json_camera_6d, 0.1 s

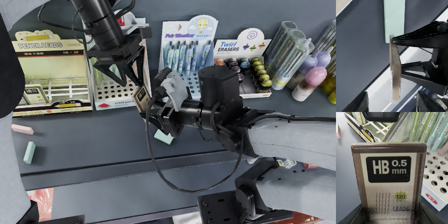R -42 -10 563, -85 -11 52, 44 -70 56, 47. L -82 -70 516, 31 72 61, 84 8 -53, 45. Camera 554, 9 -57 -82
{"right": {"position": [-0.042, -0.010, 0.563], "rotation": [-0.302, -0.700, -0.647, 0.438, -0.704, 0.558], "gripper": 0.047}, "left": {"position": [-0.082, -0.070, 0.516], "rotation": [0.435, -0.685, 0.584, 0.844, 0.085, -0.529], "gripper": 0.045}}

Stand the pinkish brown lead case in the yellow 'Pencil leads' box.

{"right": {"position": [-0.041, -0.010, 0.563], "rotation": [-0.305, -0.702, -0.643, 0.440, -0.703, 0.559], "gripper": 0.036}, "left": {"position": [-0.071, -0.063, 0.519], "rotation": [0.431, -0.716, 0.550, 0.854, 0.125, -0.506], "gripper": 0.046}}
